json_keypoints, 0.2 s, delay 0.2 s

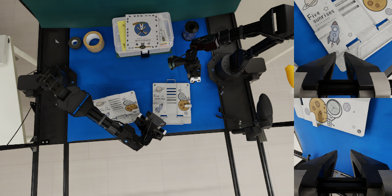R -60 -251 89, -48 -8 -87, 88 -6 -47, 20. L -240 -50 63, 56 -43 -71, -63 -78 -2, 12. Camera -318 -2 941, 21 -1 -98, -8 -100 0
{"right": {"points": [-2.9, -241.3, 194.3, -78.0, -250.2, 98.9, -42.6, -252.4, 79.8]}, "left": {"points": [-306.7, 2.1, 148.3, -250.0, -62.2, 62.8, -229.7, -36.9, 63.5]}}

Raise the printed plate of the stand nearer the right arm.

{"right": {"points": [36.2, -227.5, 156.5, -58.1, -225.7, 79.4, -26.6, -228.1, 52.1]}, "left": {"points": [-314.6, 5.7, 161.6, -259.2, -61.5, 77.5, -238.7, -36.4, 77.2]}}
